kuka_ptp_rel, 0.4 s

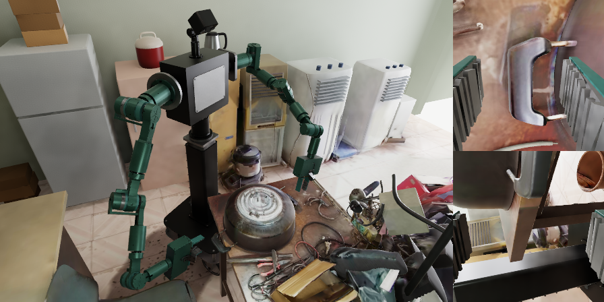R joints -94 56 130 -26 82 113 -55, 346 -466 23, 10 95 -29, -2 -29 -96, 63. L joints 4 104 -146 12 42 67 -16, 586 41 100, 1 -34 -94, -33 -89 31, 43. Torso joints 16. Base. Camera 868 -1000 1015, -48 67 -56, 82 58 0

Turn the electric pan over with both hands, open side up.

R: PTP_REL {A1 -1.16, A2 0.27, A3 0.01, A4 -3.47, A5 -0.59, A6 1.67, A7 2.09}
L: PTP_REL {A1 0.32, A2 0.57, A3 1.10, A4 -0.15, A5 -1.32, A6 0.45, A7 0.47}
L: GRIP(42.0)
SET_torso({t1 -1.1})
